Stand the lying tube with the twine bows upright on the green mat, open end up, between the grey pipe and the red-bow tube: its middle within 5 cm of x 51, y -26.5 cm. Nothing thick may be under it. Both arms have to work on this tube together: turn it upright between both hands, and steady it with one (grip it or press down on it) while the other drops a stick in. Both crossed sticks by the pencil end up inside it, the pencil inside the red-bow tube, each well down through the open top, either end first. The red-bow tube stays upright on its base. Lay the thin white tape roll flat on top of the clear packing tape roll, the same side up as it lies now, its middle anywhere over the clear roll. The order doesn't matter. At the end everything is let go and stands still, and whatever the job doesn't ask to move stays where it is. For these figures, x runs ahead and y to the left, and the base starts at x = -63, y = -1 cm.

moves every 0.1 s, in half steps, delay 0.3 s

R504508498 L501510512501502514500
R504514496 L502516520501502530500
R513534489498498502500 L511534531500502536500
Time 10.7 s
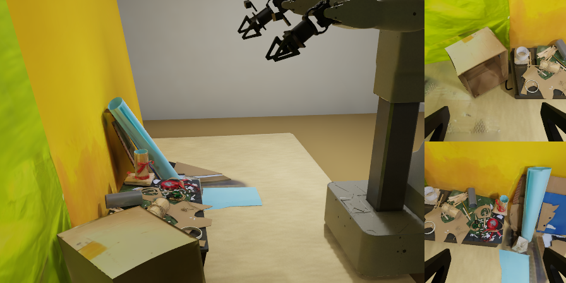C520 R531565756420561497487487598089e683534766 L546565614423562483490514598089e696534638 E500558

R520552484 L519548534503502534500
R532570481498498500500 L515540532503502532500
R532574479 L510530523501500530500
R526556482498498500500 L506520517500500524500
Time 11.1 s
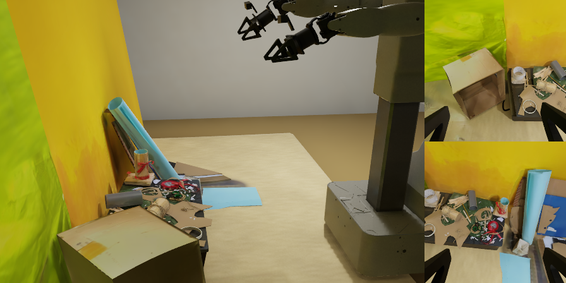C520 R531567755419558496487487598089e684534765 L545567618411544486490512599089e700534641 E500558

R524556484498496500500 L506520519500500524500
R524558484 L504518520501500528500
R521554486498498500500 L506520517502500522500
R526558482 L504524518502502522500
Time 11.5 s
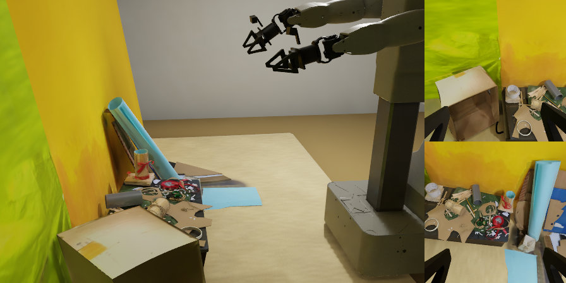C520 R537580752419558495486489598089e689534763 L547573624404525488489508599089e704534646 E500558

R526560480498496502500 L504520517501502530500
R520550484 L501518512500500524500
R525558486498498500500 L498522516500500524500
R526562484 L498518516501500530500e458502496
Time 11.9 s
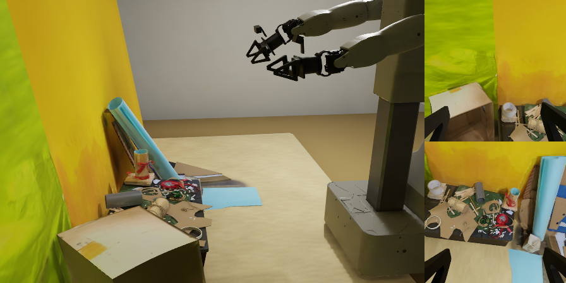C520 R541590749418556493485490598089e691534762 L548577628401507489489505599089e703534648 E500558

R522552484498498500500 L495516512502500524500e459502492
R524556480498496500500 L495518508500502524500
R524560482 L498520500499500530500
R519554486500498500500 L494520501502500524500
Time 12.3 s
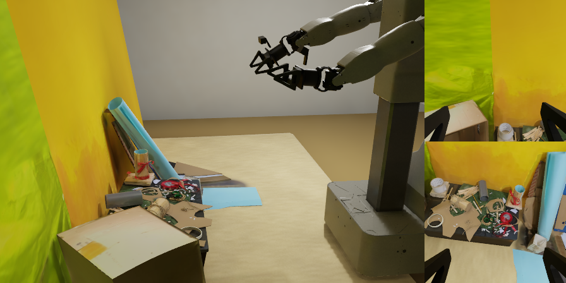C520 R545600746417555491484491598089e693534760 L549581632401490490489503599089e698535649 E500558

R520554482498496500500 L493526505501500512500
R509528489 L493514507501500510500
R513544491500498502500 L499530510501500506500
R509536493 L499526506499500512500
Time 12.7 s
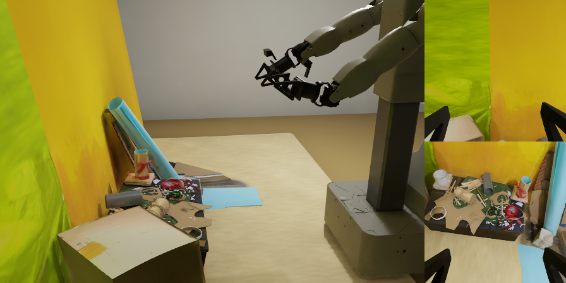C520 R551613743417555489483493598089e693535758 L550588634404474491490501600089e688535649 E500558

R517546494 L504530502499498510500
R519550490498498500500 L508556501499498508500
R518560484 L506574503502498498500
R513548487 L502556500499498506500
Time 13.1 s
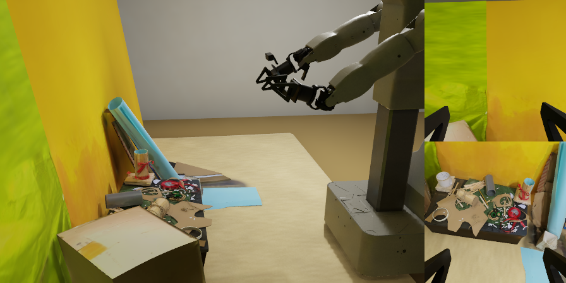C520 R552617741416553488482493598089e696542758 L548589637405469492492500600089e687542650 E500558

R515548487498496500500e519564514 L502558502499500506500
R507532493e518564518 L500540500499500506500
R513546491 L500554496499500506500
R519556494500498502500 L501572494
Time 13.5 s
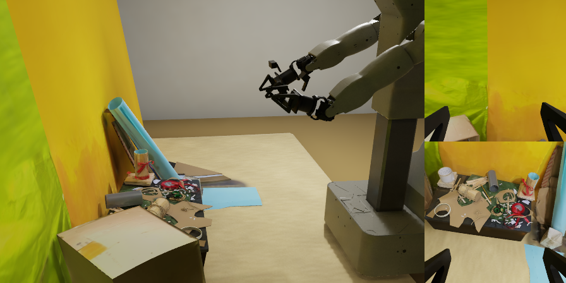C520 R556625738416552487481494598089e700551758 L549599638405469491491500600089e688552651 E500558

R521568490 L501582494500498498500
R517550494 L501560494499498506500
R506528497 L498526496499498508500
R505530492498498504500 L496536496500498504500
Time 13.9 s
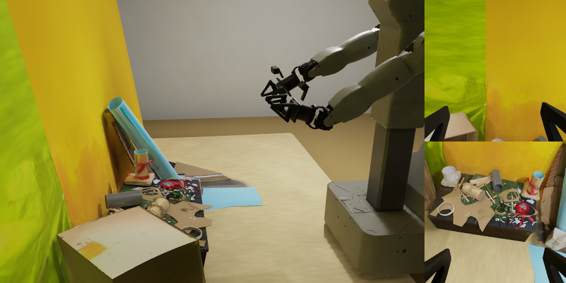C520 R558631736415551485480495598089e703561759 L549609639405469492491500600089e689562651 E500558

R507532495e511546507 L501536492500498504500e503550488
R515544491 L501554492
R517552486 L499566490500500500500
R513544493 L499554490500500504500
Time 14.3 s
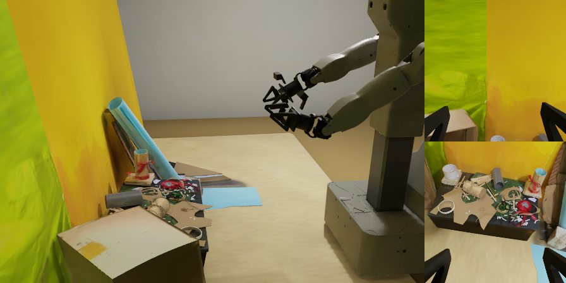C520 R560637735414549485480495598089e706569759 L549616639406468491491499600089e689571651 E500558

R508530497 L501532492
R509534493500498502500 L499540490
R515548489498496502500 L499560490500498500500
R511540491 L499550492500498504500
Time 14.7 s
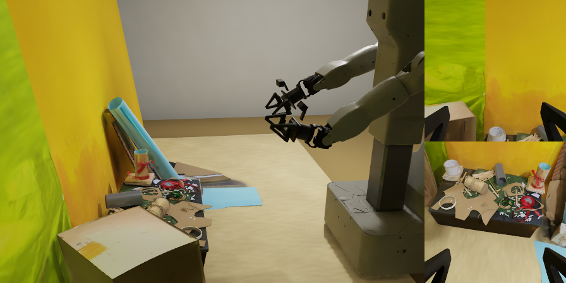C520 R563643733415549484480496598089e709576760 L550626640405469492492499600089e689579650 E500558

R517550490 L501558494
R509536493 L498542496
R513544489500498502500 L499556494
R517556488500498504500 L499570492
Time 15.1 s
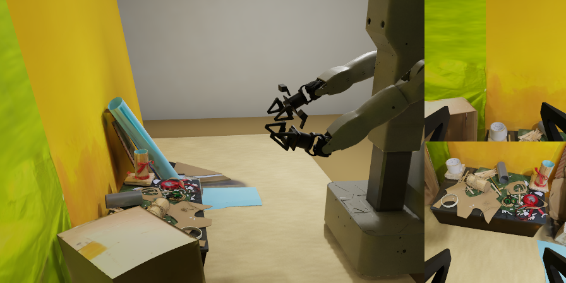C520 R565648732414548483479497598089e711582760 L550633639405469492491500600089e689586650 E500558

R524568484498496502500 L499580492500498498500
R517552490 L501558494500498504500
R506528497 L499528494499498506500
R507530493 L497538494499498506500
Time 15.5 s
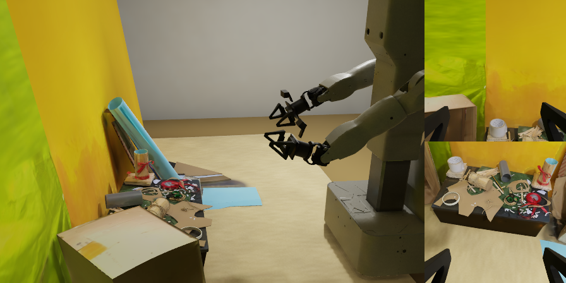C520 R568656730413547482478497597089e715592760 L550643639405469492491500600089e689597650 E500558

R515550487500498502500 L499562494500498498500
R511540489 L497548494499500506500
R517552490 L499556494499500506500
R511536493 L499542494499500506500
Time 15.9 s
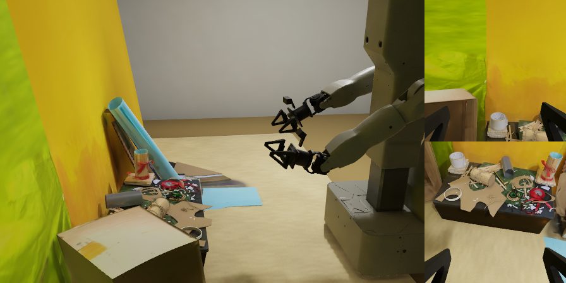C520 R570662728413546481477497597089e718600760 L550652639405469491491500600089e689605650 E500558

R513544489498498502500e513562513 L498554496
R517556486e515562513 L499572494
R524568482498496502500 L501582494500498498500
R515550495 L501560492500498504500
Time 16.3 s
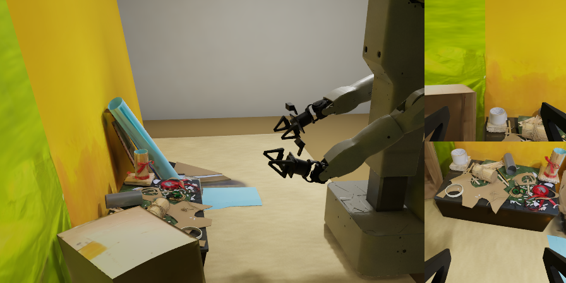C520 R573668726413545481477498597089e720608760 L549660639406468492492500600089e689614650 E500558

R506528501 L497528492499498508500
R507532495 L497540492499498506500
R515552487500496502500e510544501 L499566492500498496500e492546495
R515550489e510542501 L501556490500498502500e499548494
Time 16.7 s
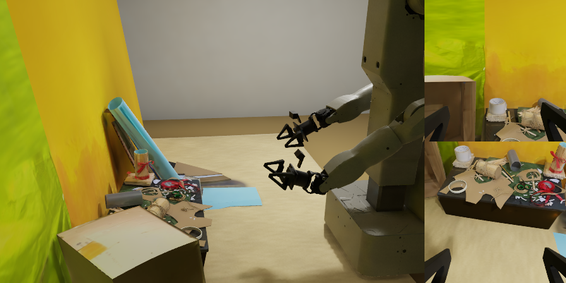C520 R576676724413544479476499597089e723617761 L550671639405469492492500600089e689624650 E500558

R521550490 L501552492
R507528493 L499534494499498508500
R509536491498498500500 L499548492499498506500
R509536495 L499552494
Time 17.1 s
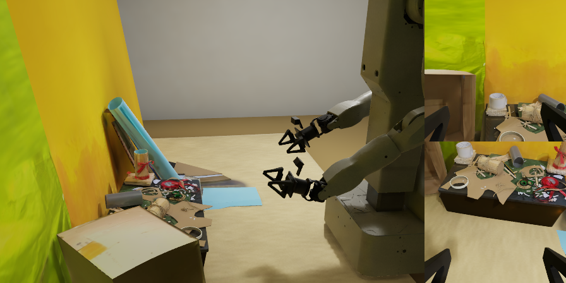C520 R578682722413543478475499597089e726624762 L550680639405469492492500600089e689632650 E500558

R513538493 L499554494
R511536493500498500500 L501548492
R509530493 L501540492
R506526497e503526506 L501528492e499528494
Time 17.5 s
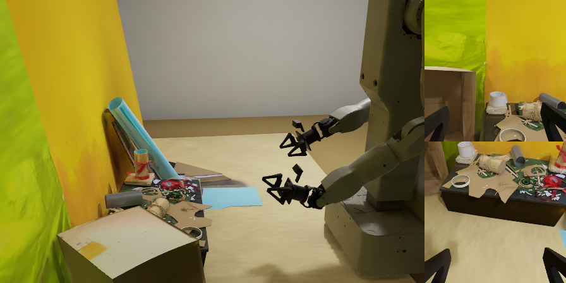C520 R580686721412542477475500597089e728632762 L549687639406468491491500600089e689642650 E500558

R504518496 L501520492
R502512496 L499518492
R502514498 L499522490
R504516498 L499518492
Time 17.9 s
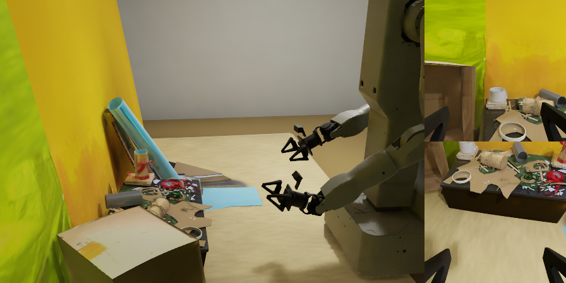C520 R581690720412542477475500597089e730638762 L549693639406467492491500600089e689648650 E500558

R504514498 L501518492
R502514496500498500500 L501516492
R500510498 L501506492
R500506498 L499500494
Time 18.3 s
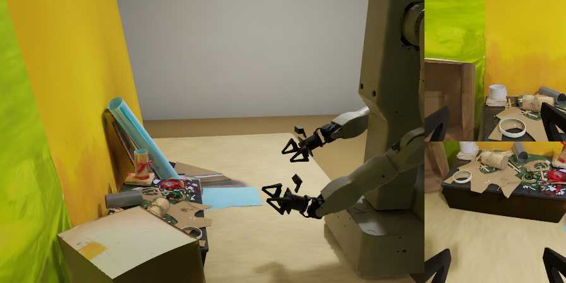C520 R582691719412542477475501597089e731641762 L549696639406467492491500600089e689651650 E500558

L499500494
L499500492
L501500492
L501500494
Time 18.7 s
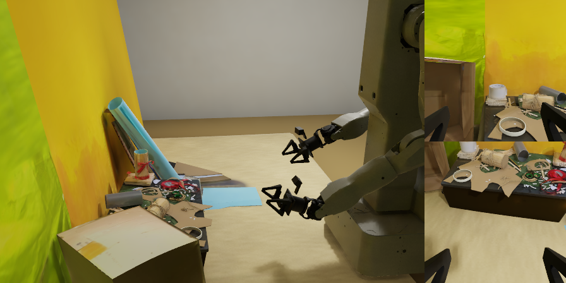C520 R582692719412542477474501597089e731642762 L549697639406467492491500600089e689653650 E500558

L500502496
L500502496
L500502496
L500504496
L500504498
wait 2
L500504500
L500504500
B505499500
B510498500
B514497500
B518496500
B520495500
B520495500
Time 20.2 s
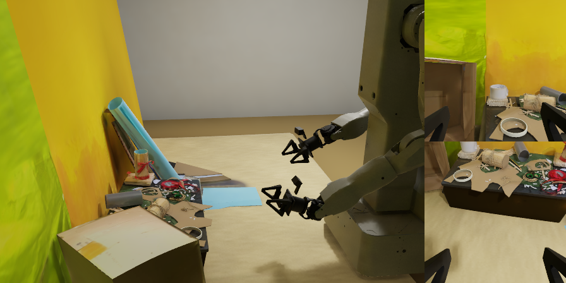C520 R582692719412542476474500597089e731642762 L549697639406467491491500600089e689653650 E500558

B520495500
B520495500
B520495500
B520495500
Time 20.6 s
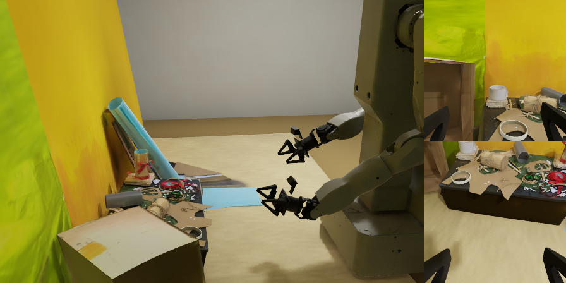C520 R577692720412542476474500597089e726642763 L544697639406467491491500600089e685653650 E500558

B520495500
B520495500
B520495500
B520495500
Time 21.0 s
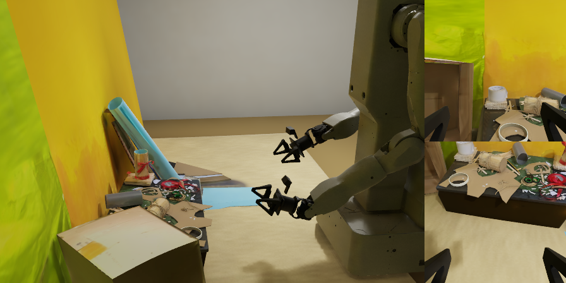C520 R572692720412542476474500597089e721642763 L540697640406467491491500600089e680653651 E500558

B520495500
B520495500
B520495500
B520495500
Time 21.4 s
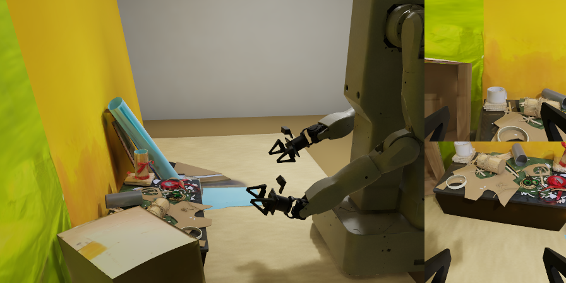C520 R567692721412542476474500597089e716642764 L534697640406467491491500600089e674653651 E500558

B520494500
B520494500
B520495500
B520495500
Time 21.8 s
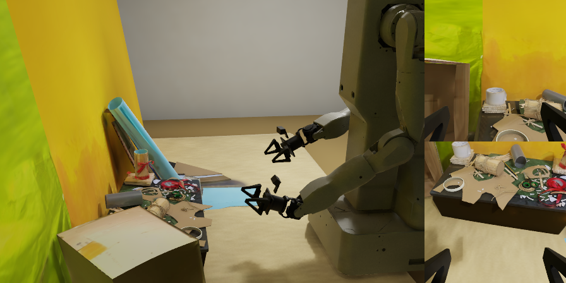C520 R562692722412542476474500597089e711642765 L529697641406467491491500600089e669653652 E500558

B520495500
B520495500
B520495500
B520495500
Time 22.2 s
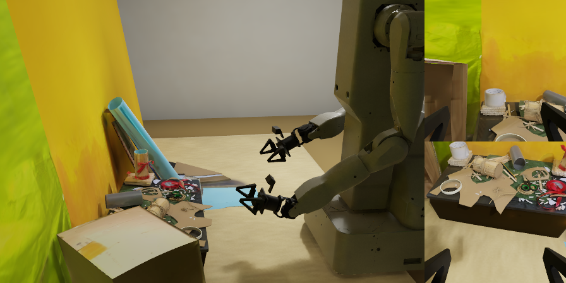C520 R558692722412542476474500597089e706642765 L525697642406467491491500600089e665653653 E500558

B520495500
B520495500
B520495500
B520495500
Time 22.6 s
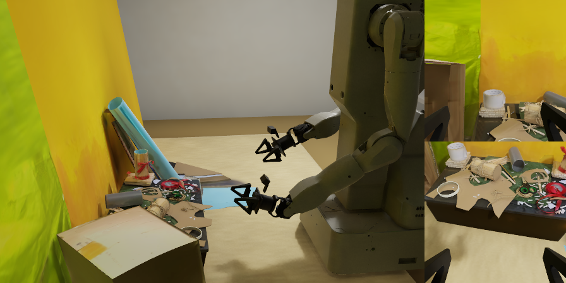C520 R553692723412542476474500597089e701642766 L520697642406467491491500600089e660653653 E500558

B521495500
B521495500
B521495500
B520495500
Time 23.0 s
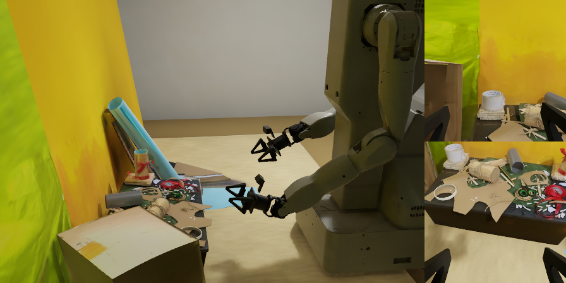C520 R547692724412542476474500597089e696642767 L514697643406467491491500600089e654653654 E500558

B520495500
B520495500
B520495500
B520495500
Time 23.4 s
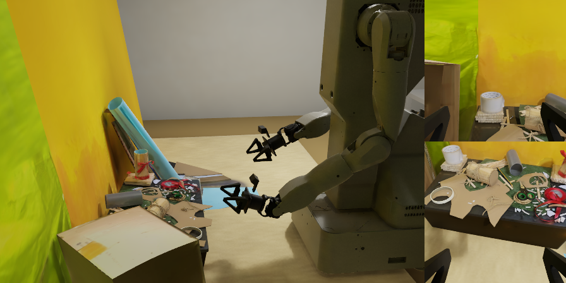C520 R543692724412542476474500597089e691642767 L510697643406467491491500600089e650653654 E500558

B520495500
B520495500
B520495500
B520495500
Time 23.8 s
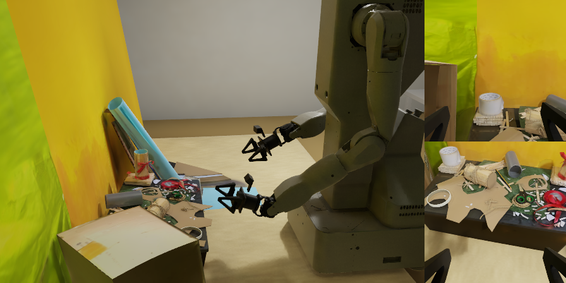C520 R538692725412542476474500597089e686642768 L505697644406467491491500600089e645653655 E500558

B520495500
B520495500
B520495500
B520495500
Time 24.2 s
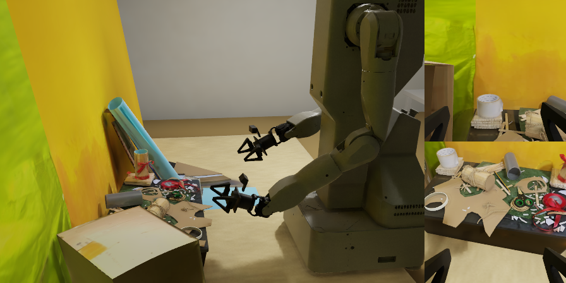C520 R532692725412542476474500597089e681642768 L499697645406467491491500600089e639653656 E500558

B520495500
B520495500
B520495500
B520495500
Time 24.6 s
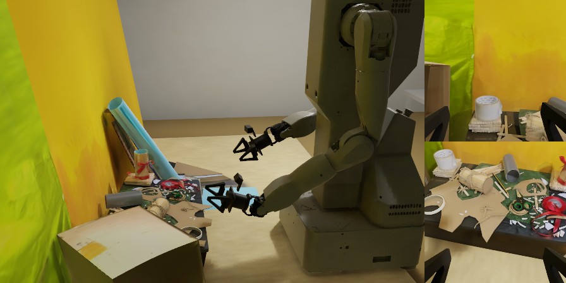C520 R528692726412542476474500597089e676642769 L495697645406467491491500600089e635653656 E500558

B520495500
B520495500
B520495500
B520495500
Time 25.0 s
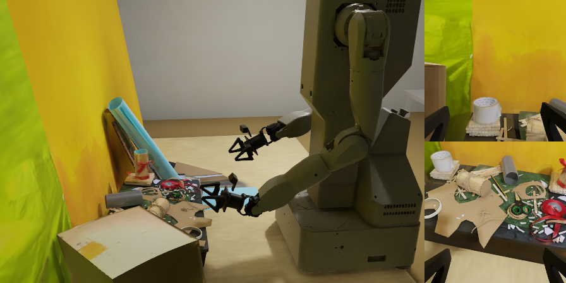C520 R523692726412542476474500597089e671642770 L490697646406467491491500600089e630653657 E500558

B520495500
B520494500
B520494500
B520495500
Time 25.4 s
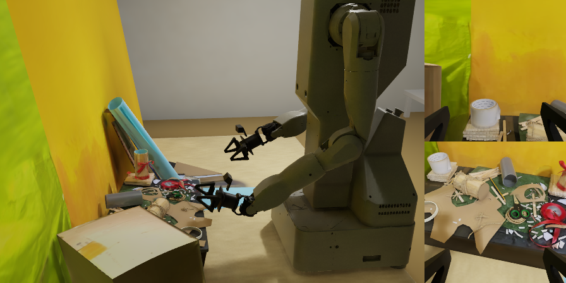C520 R517692727412542476474500597089e666642770 L484697647406467491491500600089e624653657 E500558

B520495500
B520495500
B520495500
B520495500
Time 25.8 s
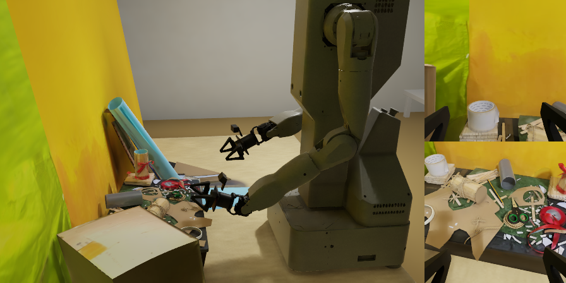C520 R513692728412542476474500597089e662642771 L480697647406467491491500600089e620653658 E500558

B520495500
B520495500
B520495500
B520495500
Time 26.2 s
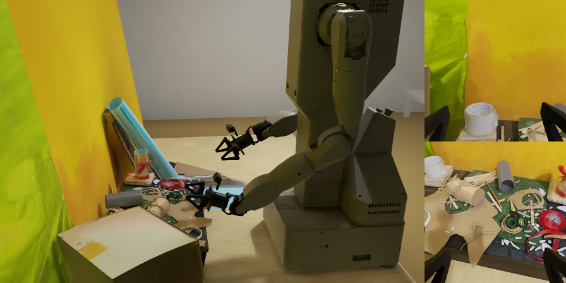C520 R508692728412542476474500597089e657642771 L475697648406467491491500600089e615653659 E500558

B520495500
B520495500
B520495500
B520495500
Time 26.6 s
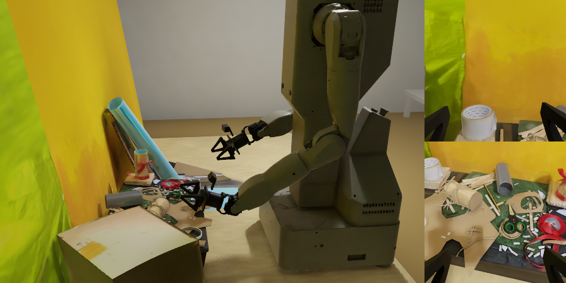C520 R503692729412542476474500597089e652642772 L470697648406467491491500600089e610653659 E500558

B520495500
B520495500
B520495500
B520495500
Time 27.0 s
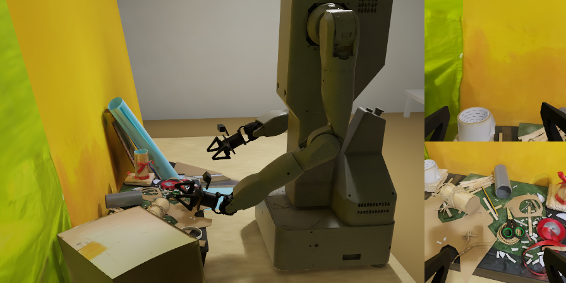C520 R497692730412542476474500597089e646642773 L464697649406467491491500600089e605653660 E500558

B520495500
B520495500
B520495500
B520495500
